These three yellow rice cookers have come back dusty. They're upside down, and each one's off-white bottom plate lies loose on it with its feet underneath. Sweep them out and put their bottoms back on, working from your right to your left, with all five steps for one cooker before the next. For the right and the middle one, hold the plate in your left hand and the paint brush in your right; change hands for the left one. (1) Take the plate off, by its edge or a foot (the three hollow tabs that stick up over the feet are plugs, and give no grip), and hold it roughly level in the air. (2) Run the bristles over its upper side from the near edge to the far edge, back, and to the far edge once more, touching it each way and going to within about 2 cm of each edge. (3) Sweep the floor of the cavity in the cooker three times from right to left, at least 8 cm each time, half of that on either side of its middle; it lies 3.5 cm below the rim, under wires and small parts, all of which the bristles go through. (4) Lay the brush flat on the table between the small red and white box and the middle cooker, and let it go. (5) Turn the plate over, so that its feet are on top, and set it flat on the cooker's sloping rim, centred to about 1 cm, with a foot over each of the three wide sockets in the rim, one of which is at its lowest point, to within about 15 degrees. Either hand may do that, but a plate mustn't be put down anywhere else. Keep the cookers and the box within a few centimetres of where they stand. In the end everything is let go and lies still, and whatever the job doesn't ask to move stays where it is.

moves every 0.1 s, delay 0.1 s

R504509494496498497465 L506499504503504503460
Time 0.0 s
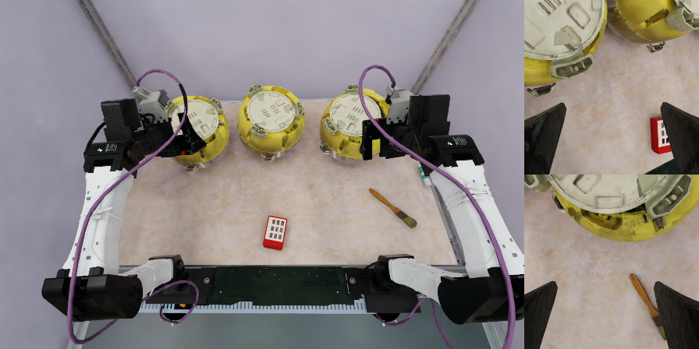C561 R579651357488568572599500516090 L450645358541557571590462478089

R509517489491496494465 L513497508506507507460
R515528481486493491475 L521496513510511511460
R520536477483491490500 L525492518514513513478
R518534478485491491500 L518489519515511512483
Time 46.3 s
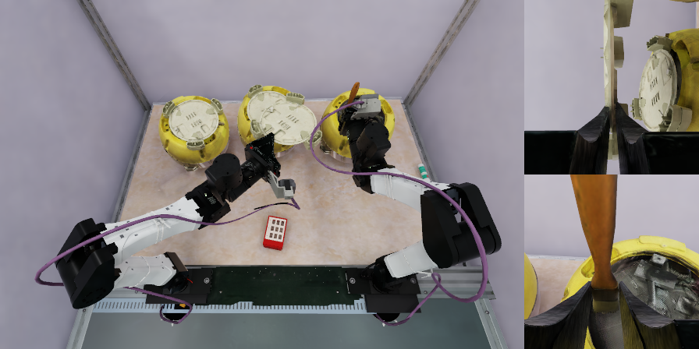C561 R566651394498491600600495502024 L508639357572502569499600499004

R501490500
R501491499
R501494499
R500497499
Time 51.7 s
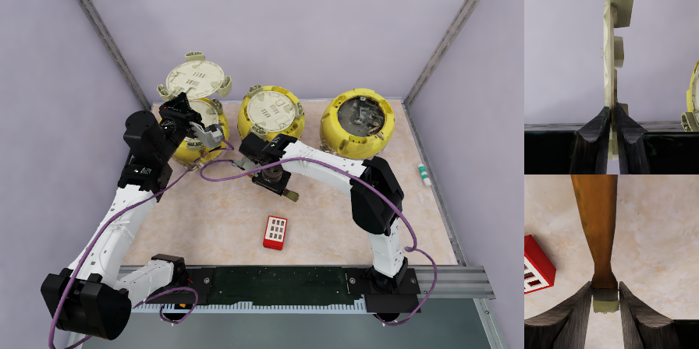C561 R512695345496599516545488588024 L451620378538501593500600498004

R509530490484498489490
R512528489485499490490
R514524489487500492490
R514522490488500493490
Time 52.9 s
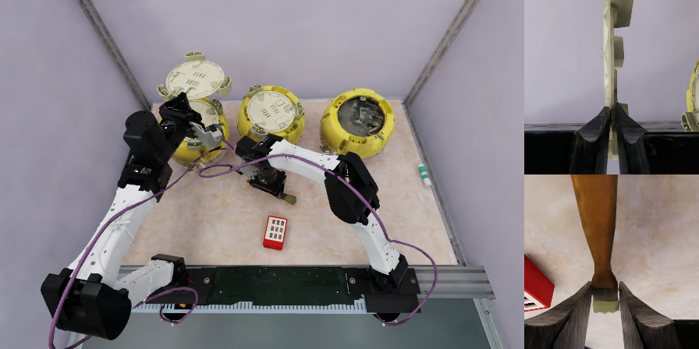C561 R511705346502600504544496590024 L451620378538501593500600498004

R511513489492499495490
R511513489492499494490
R511513489492500495490
R509510491494500495490
R506504494496500498490
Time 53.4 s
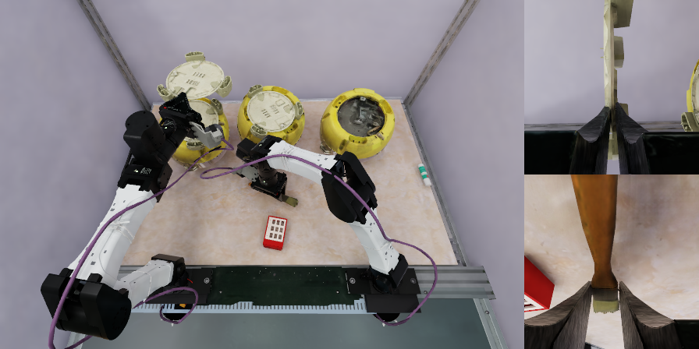C561 R512708344505600499544499590024 L451620378538501593500600498004

R503500497
R502499498
hold
hold
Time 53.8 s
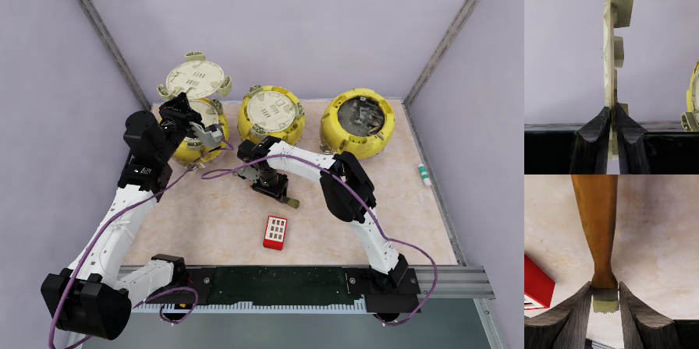C561 R513709343506600496543501590024 L451620378538501593500600498004

hold
R501507500
R501513500
R500519501
R497522504
R494518506503500502490
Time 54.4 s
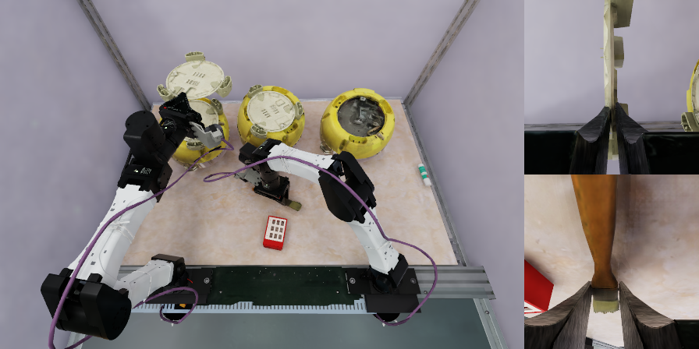C561 R515711342508599494544502590024 L451620378538501593500600498004

R494514506503500502490
R494510505503500502526
R495507504502500501526
R496506504502500501525
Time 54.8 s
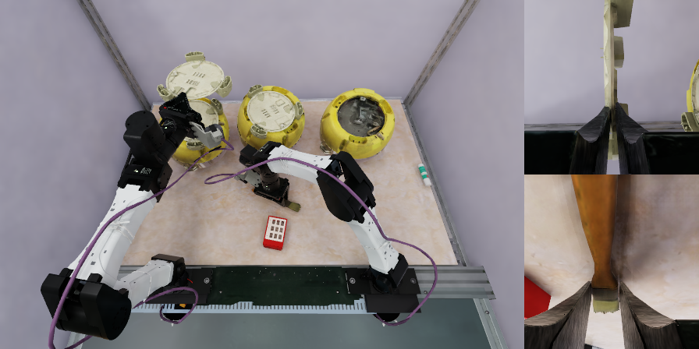C561 R515714342507600495544501590036 L451620378538501593500600498004

R496505504
R496505504
R498504503
R499503501
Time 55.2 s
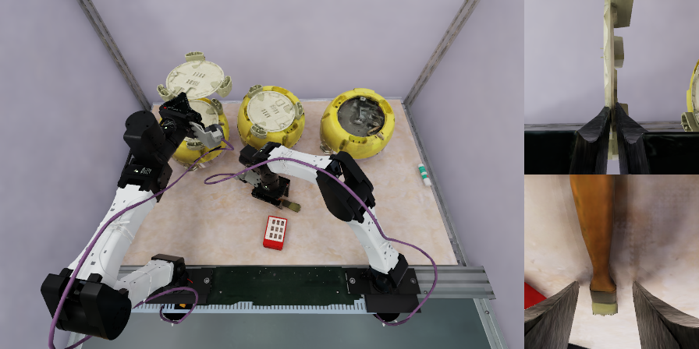C561 R514715343506600496544501590049 L451620378538501593500600498004

R500494500 L500501501492500479497
R500485500 L500501501484500458497
R500476500 L500500501476499440497
R499468501 L500498501472499430497
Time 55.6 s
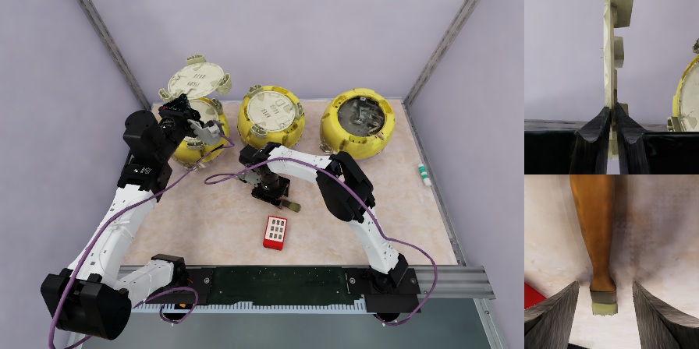C561 R514714343506600496544501590049 L451620378538501593519598491004

R498456498501497502538 L500500500472500430497
R499447495502494504538 L501505500472501433497
R500444493502493506527 L504509499474503442497
R501435496504492511500 L506507500475503443497
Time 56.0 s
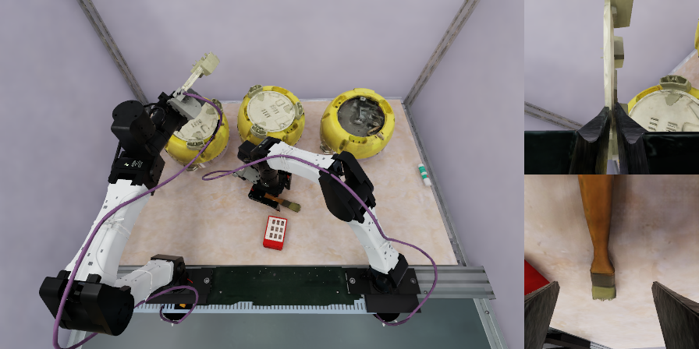C561 R514709343507600496542501591086 L450619378535499594571565474004

R500429497506490517500 L507504499476503442497
R500434497505490518500 L507502499478503447497
R504437498504491520500 L506500498478503445497
R509443501503492520500 L506500498477503443497
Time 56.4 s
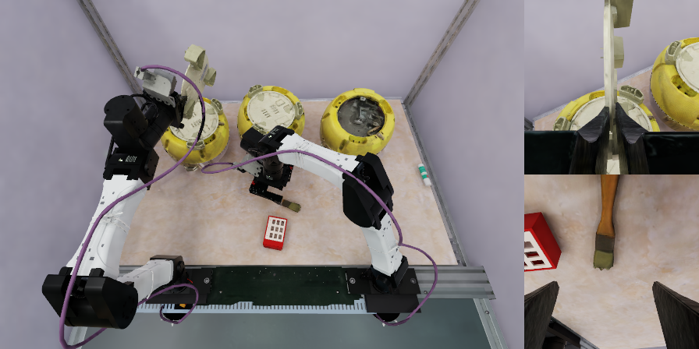C561 R513692343494600501534501594087 L450620379535501594593516465004

R512453501501493518500 L506499498479503448497
R513452503501493519500 L506497498479503447497
R513449502502493521500 L507495498480503446497
R513451501501493520500 L506494498481503448497
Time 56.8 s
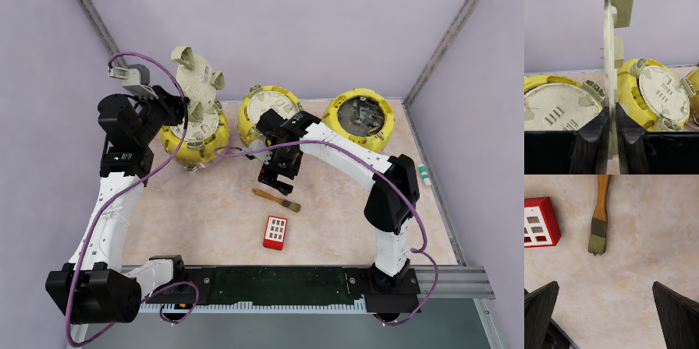C561 R517680346478598503530504595087 L450622378535503594588463469004

R516449500502494521500 L505494499481502447497
R516448500502493522500 L505496500480502446497
R515449499502493522500 L504499500481502448497
R516447498503493523500 L503503500479502446497
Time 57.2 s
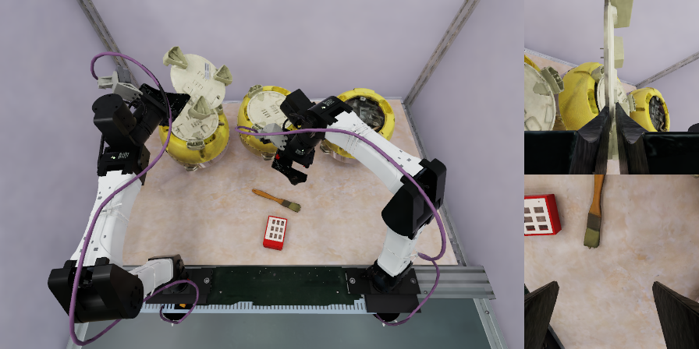C561 R523669349462592503527507596087 L451619378536502593559422479004

R516444498504493524500 L502504500478502445497
R514443497505493524500 L501502501480502447497
R514439497507492525500 L509504497485506462497
R514438494508492526500 L517507493491510477497
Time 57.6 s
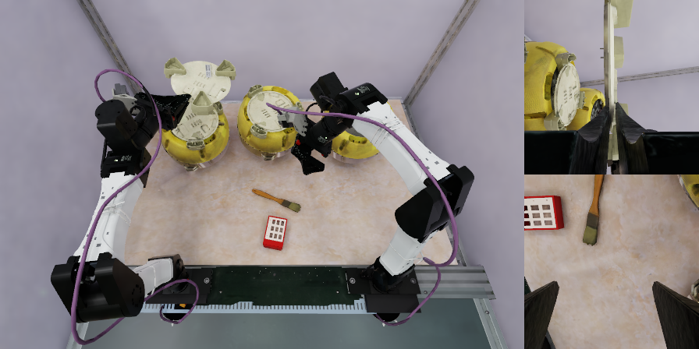C561 R530659352446584504524511596087 L452620378536503593516401497004

R512443492508492524500 L520508491495511488497
R512442490509492525500 L530511485498516494497
R511440488510491526500 L538514480499519497497
R508445488510492523500 L537513480500519499497
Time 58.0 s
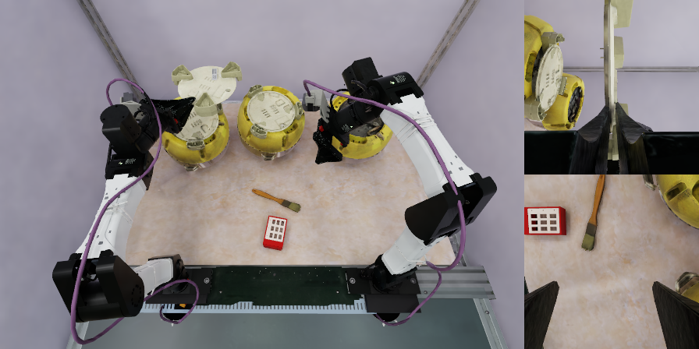C561 R537648354432573507520510597087 L456622376544503590502400502004

R505447487511492523500 L538513477500520500497
R502449485511492523500 L538511475501521500497
R500454486510493520500 L535511477501519500497
R495459488509494518500 L538513474501521500497
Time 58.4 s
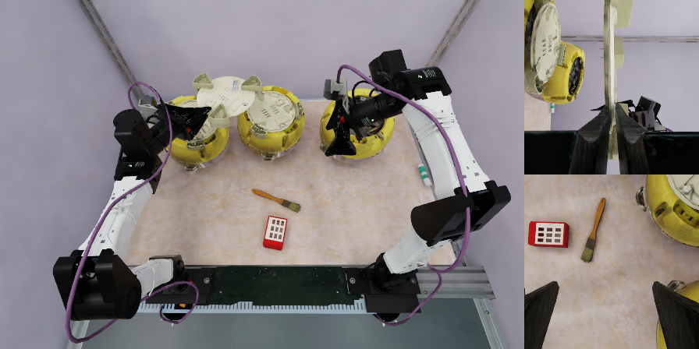C561 R541639354420560509516507599087 L466626370559503581501400503004

R489465488509494516500 L538514473501521500497
R487469488508494514500 L533514476501519500497
R489473490508495512500 L535517476500520501497
R492478491506496509500 L533518477500520501497
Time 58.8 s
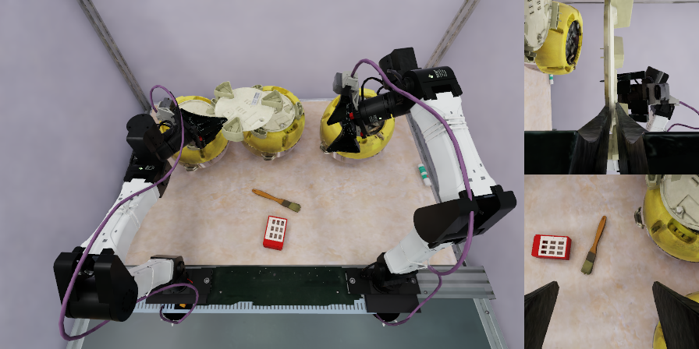C561 R541634354414551509513504599087 L477629364573502569501400501004

R494482492505497507500 L531519478500518501497
R495483492504497506500 L528519479500517501497
R495483492504498506500 L523517482500515501497
R496485492504498505500 L520515484500513501497
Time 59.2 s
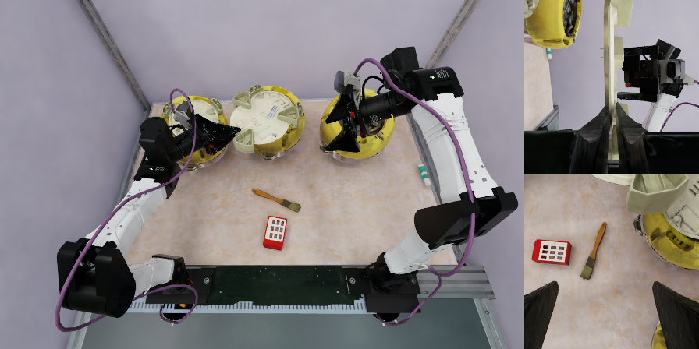C561 R540632353413548509512503599087 L485632358583502556501400501004

R497488494503499504500 L517514486500511501497
R498494496 L513513488500509501497
L511512489500508501497
R500505502 L509513491500507501497
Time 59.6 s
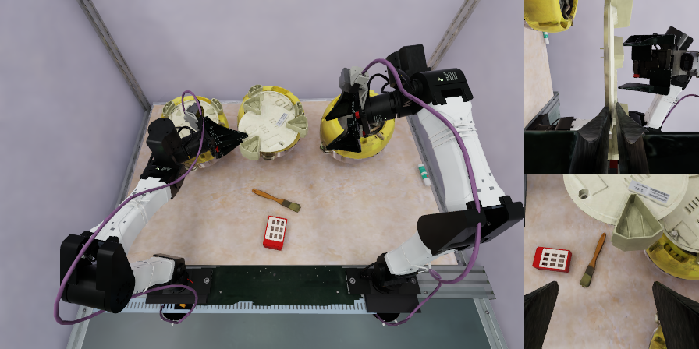C561 R539627351410543510510498600087 L490634355587501549501400500004

R500504502 L510514490499507501497
R500504502 L510514490499507502497
R501504502 L510514490499507502497
R501504502 L508512492499506502497
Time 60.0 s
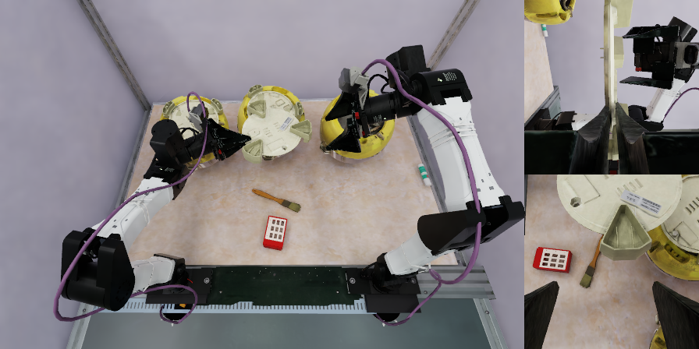C561 R539628351410543509510498600087 L492635353589501545501400500004

R500503502 L506512494499505501497
R500503502 L504511495499504501497
R501503502 L503510496499503501497
R501503502 L503510495498503501497
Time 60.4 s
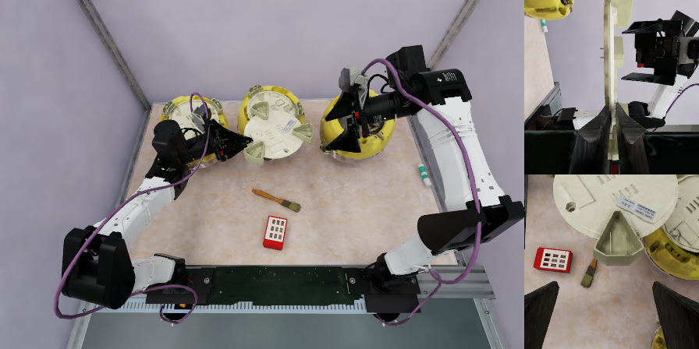C561 R539628351410543509510499599087 L493635353590501543501400499004

R501502501 L503509495498503501497
L503509496498503501497
L502506498
L501503499
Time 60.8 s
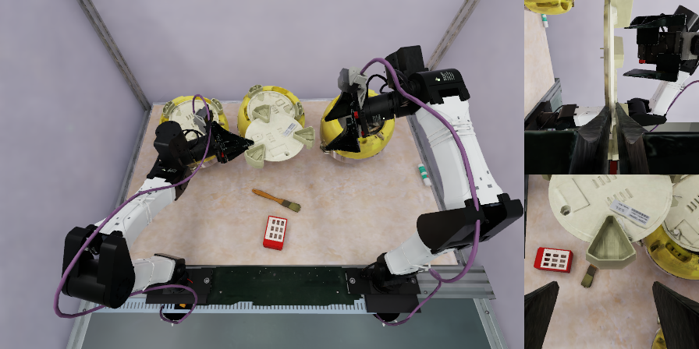C561 R539628351410544509510500599087 L493637352591502541502400500004

hold
hold
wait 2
R492503502
R484505503500500498500
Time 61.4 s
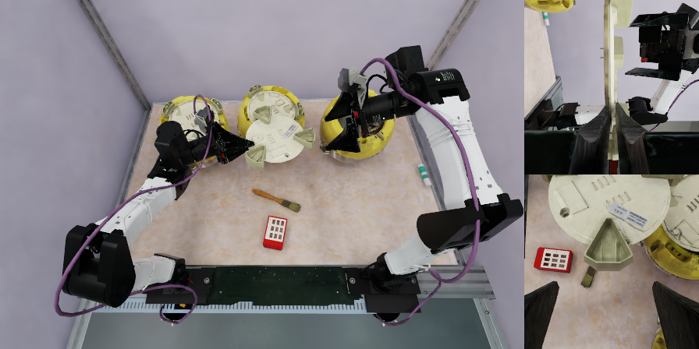C561 R539628351410544509510500599087 L494638351592502540502400500004

R482506504
R481506504
R483506505
R486506506
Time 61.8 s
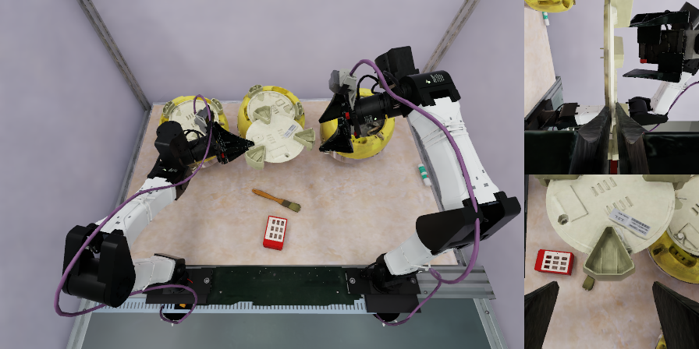C561 R535630352411545508510502599087 L494638351592502540502400500004

R488502504
R490500503503501500500
R490500503503501500500
R489501502503501500500
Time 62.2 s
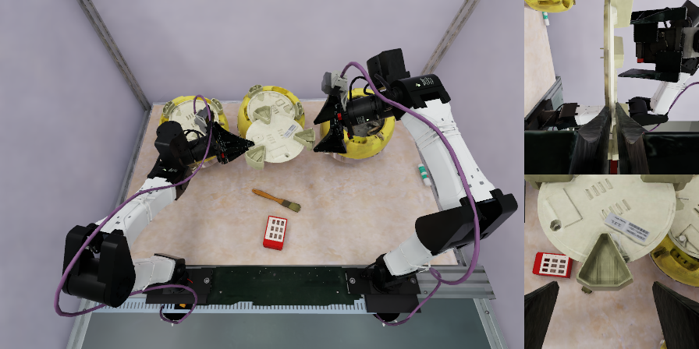C561 R532633353412546508511503599087 L494638351592502540502400500004

R488500501504500501500
R489498501504500501500
R492495500505500501500
R495493499505500501500
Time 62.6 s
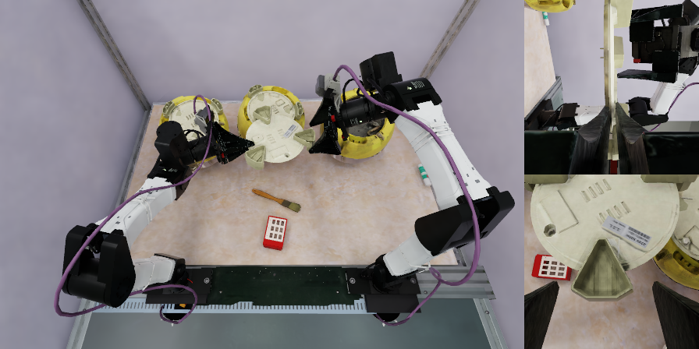C561 R529635354412546508511504599087 L494638351592502540502400500004

R496493499505500501500
R497493498504500501500
R497493497504500501500
R497493497504500501500
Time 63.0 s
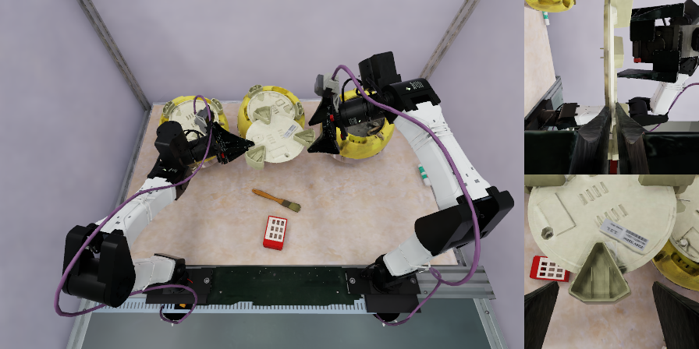C561 R529635354412546509512504599087 L494638351592502540502400501004

R497493497504500501460
R498494498503500501460
R499497500502500500460
R500499501501500500460
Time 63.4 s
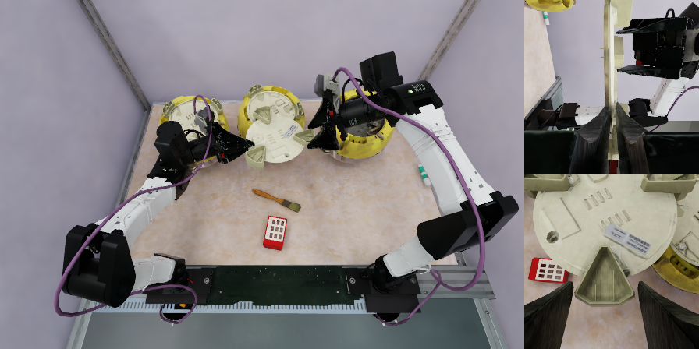C561 R528633353412546510512501599059 L494638351592502540502400501004

R500499501501500500460
R499499501501500500460
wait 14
L500500500500500500527
L500500500500500500527
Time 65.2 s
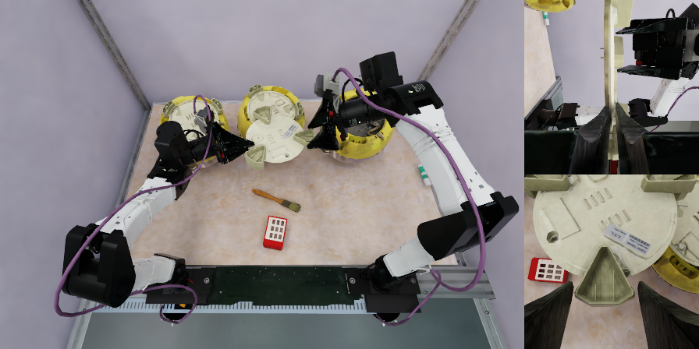C561 R528633353412546511512500599059 L493638351592502540502400500005

L500500500500500500523
R503501498
R503502497497499500490
R503501497497499500490
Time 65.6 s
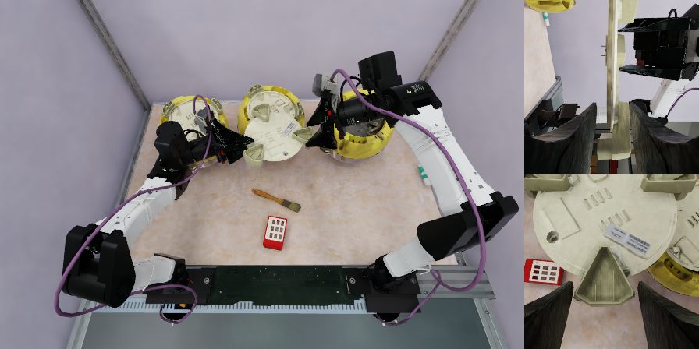C561 R527633354412545512512497599059 L493638352592502540502400500030

R502501496497499500490
R501501496 L491500496
R500500498 L482500492
L474501488
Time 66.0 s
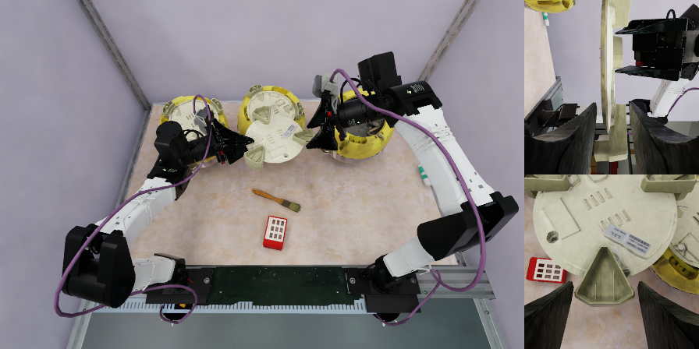C561 R528634353412546511512500599059 L493637351592502540502400500030

L469503486
R507500505500504500490 L475508492503500505500
R516502510500510499490 L482511497507500509500
R523504513501518497490 L489514504512499514500
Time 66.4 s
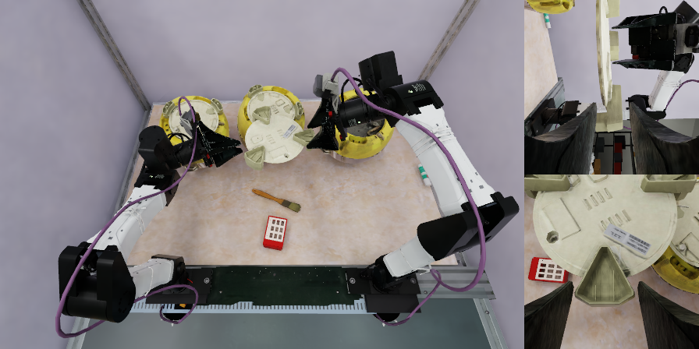C561 R528633353412546511512500599059 L485636348591501543503400497030

R526506514501524496490 L492514509516498517500
R527504514503528496490 L492510513519497519500
R527500517505531497490 L491509516521495520500
R528499521506533498490 L490510519521494521500
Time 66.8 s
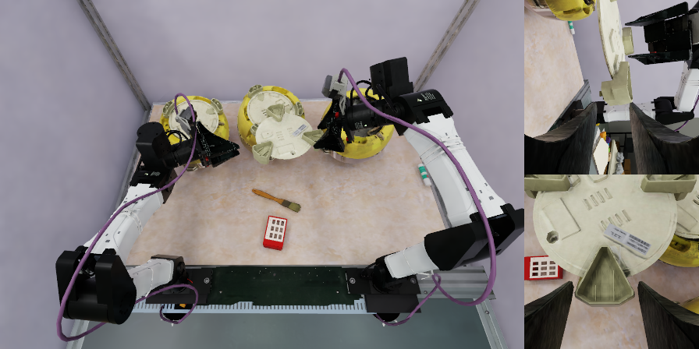C561 R535635355416549525529501596059 L483639349590508544517403483030

R528501524507534499490 L489511520521494521500
R528501526507535500490 L488510520521494522500
R529500528508535501490 L487510520521495523500
R530498529510536502490 L486510520520495523500
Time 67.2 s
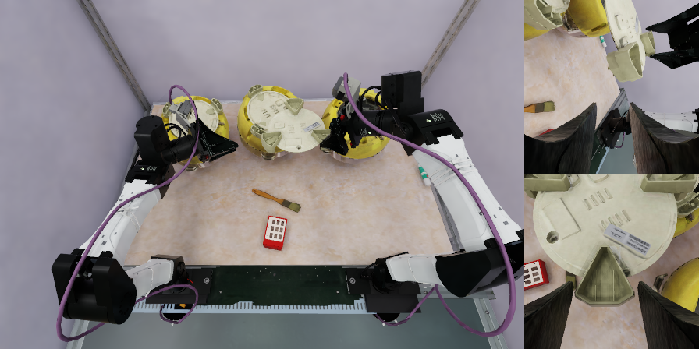C561 R541637357427550546552498585059 L481641353585515550535413466030

R531497530511536502490 L485510520519495523500
R532497529511536503490 L484510521519495523500
R532496530512536503490 L483510521518496524500
R533496529512537503490 L482509522518496524500
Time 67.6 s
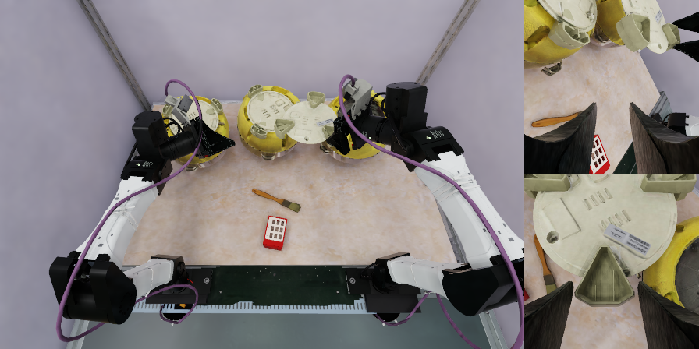C561 R549640362443548566573495568059 L478643357579521557553430452030

R534496528512537503490 L481508522518496524500
R533495526513536503490 L480509523518496525500
R534495525514536503490 L480510523517496525500
R535495522514537504490 L479508524517496526500
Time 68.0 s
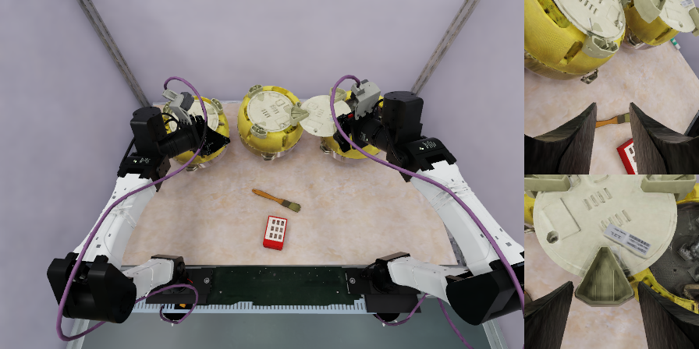C561 R557644367463546581589492545059 L473644362572526564567452444030

R536494520515537504490 L479508524516497526500
R537493517516537505490 L478508524516497526500
R538492515516537506490 L478508524515498526500
R537492512517536507490 L479508523515498527500
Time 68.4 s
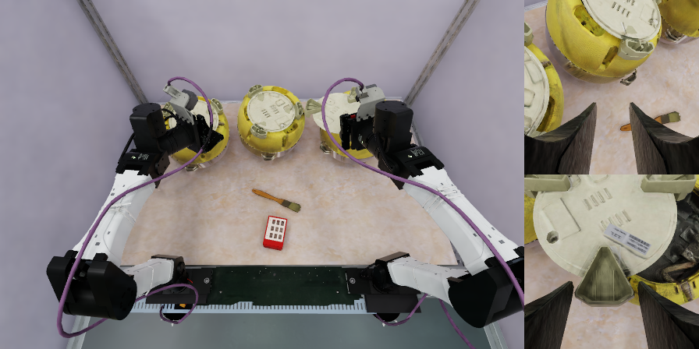C561 R564649371486543589597489520059 L468646367564531570577478440030

R536491510517535507490 L479506523514498527500
R532494507517530507490 L480505521513499526500
R528497506516527507490 L482504520512500525500
R521499506514521506490 L485504517509500521500
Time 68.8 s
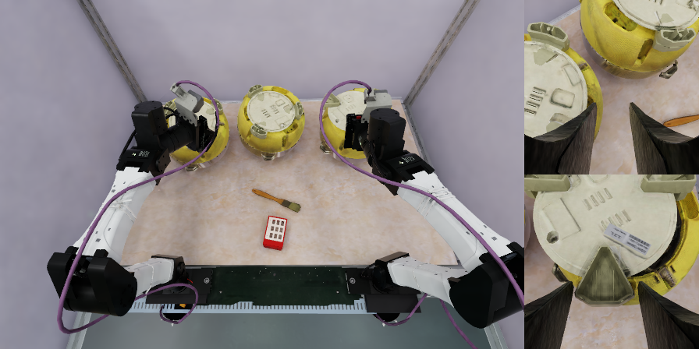C561 R572652373508537593599491496059 L462647372555536576580504440030

R516499506512516505490 L488503514507500517500
R511498506511512504490 L491502512505500513500
R509498505510510503490 L494500510504500509500
R509501504508509503490 L497500509502501506500
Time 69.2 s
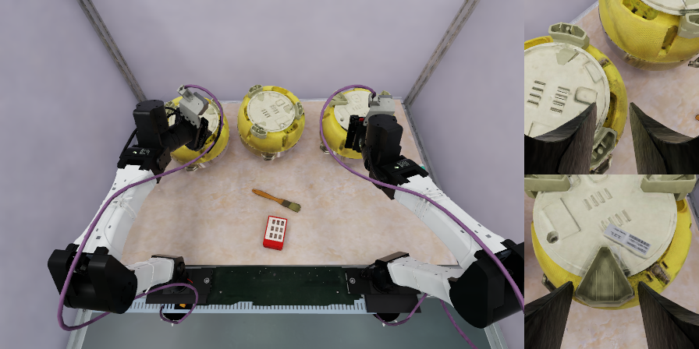C561 R574654374515532593599493487059 L459648374549538578578521441030

R509502504507508502490 L499500507501501503500
R509503504507508502490 L500499507
R509505504507508502490 L500500506
R508504504506508502490 L501499506
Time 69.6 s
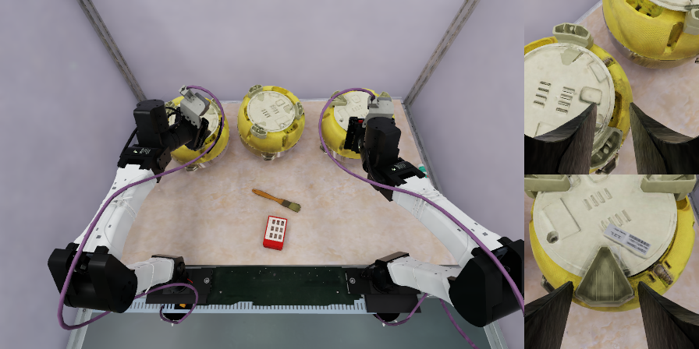C561 R574656374515531594599494487059 L458648375548539579577524441030

R508501504506508502490 L500500505
R508497503507508502490 L500499503
R508496502507508502490
R508496502507508502490
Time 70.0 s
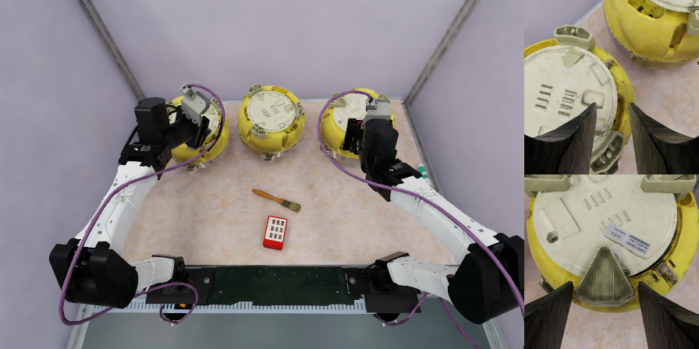C561 R574658375515531594599494487059 L458648376548539578577524441030

R509496501506508502490
R509496501505507502490
R508494502505506502490
R505494502504504501490
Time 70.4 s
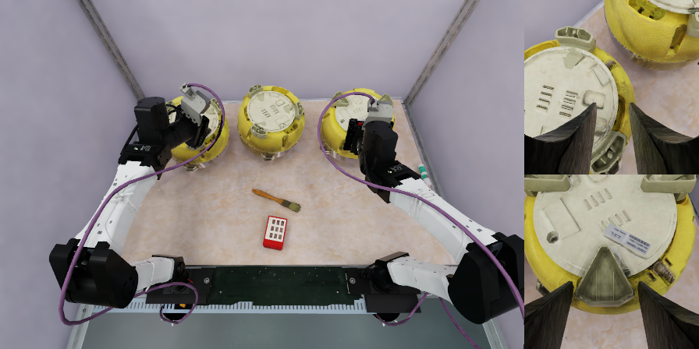C561 R575658375518529594598495483059 L458648376548539578577525441030

R503496501503503500490
R501498500
hold
R499502499
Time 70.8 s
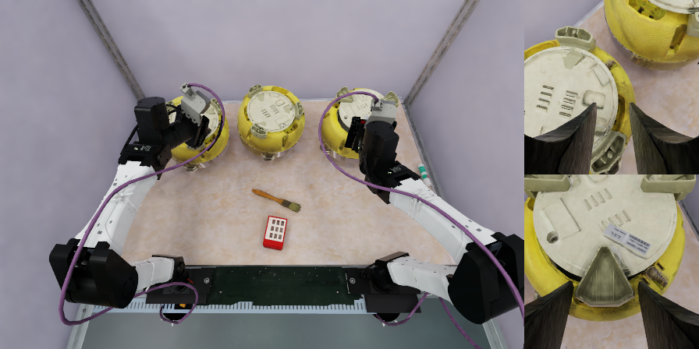C561 R577657375522525594598497478059 L458648376548539578577524441030

R498502499
R498502499
R498502499
R498502499
R498502499
R498501499
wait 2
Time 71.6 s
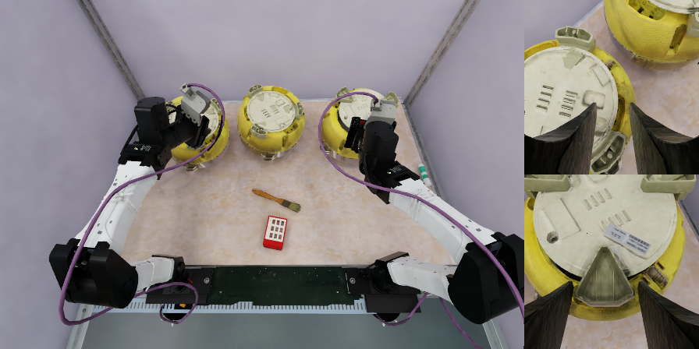C561 R577657375522525594598497478059 L458648376548539578577524441030

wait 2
R498507500
R496513500499499500490
R496513500
R497507502
R498499504
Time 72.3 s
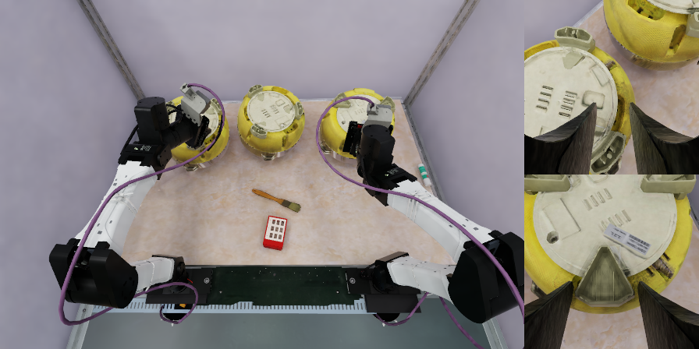C561 R576661374521528594598495479059 L458648376548539578577524440030

R499496504
R499496504
R499496504
R499500504
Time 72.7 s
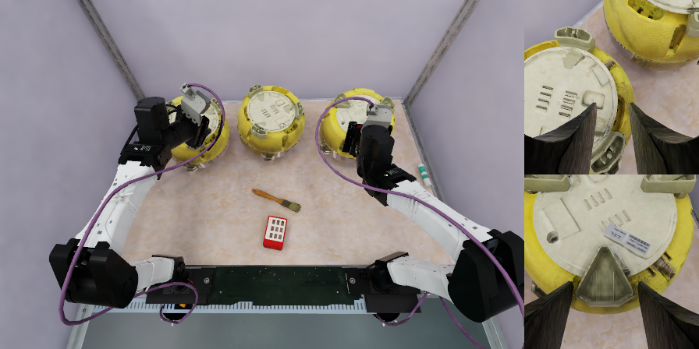C561 R576661375521528594598495479059 L458648376548539578577524440030

R500504503
R500505502
R501503501
hold
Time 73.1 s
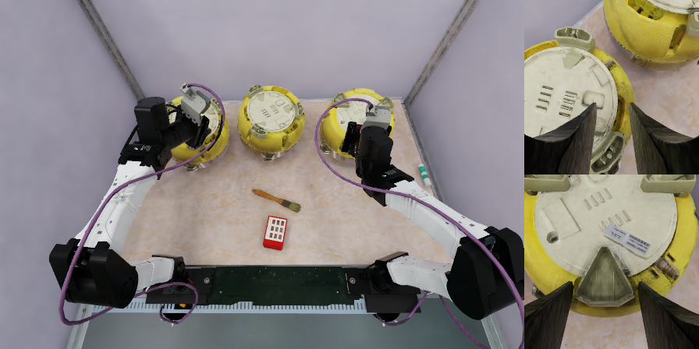C561 R575662375521526594598496479059 L458648376548539578577524440030

hold
R501501501500500500529
R501501501500500500529
R501501500499500500527
